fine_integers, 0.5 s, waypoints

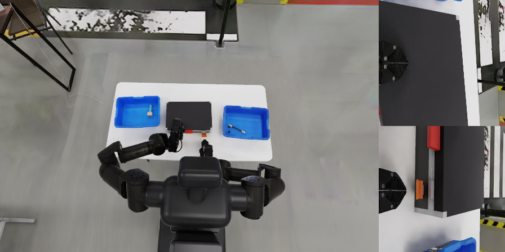R 336 -65 64, 82 5 -58, 6 -100 1, 0. L 439 106 112, 71 -8 -70, -11 -99 0, 0. Camera 26 19 1330, 31 2 -95, 5 -100 0
33648,-6529,6351,-27674,-919,-14327,0,43882,10584,11185,28494,-1581,12032,0

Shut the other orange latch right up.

35473,-6255,6850,-27624,-914,-14393,0,43493,10579,10697,28601,-1619,11852,0
